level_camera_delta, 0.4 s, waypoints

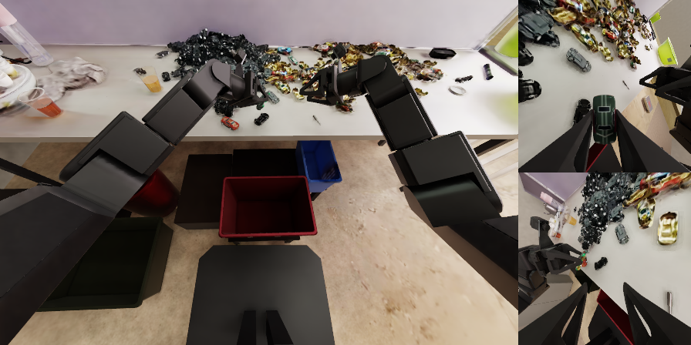R 153 317 449, -77 55 31, 63 67 39, 53. L 16 339 453, 73 59 33, 68 -63 -38, 31. Base. Camera 424, 2 87 49, 100 -2 0

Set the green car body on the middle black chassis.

R502506514518484459502 L475511498515517543497 B500500500
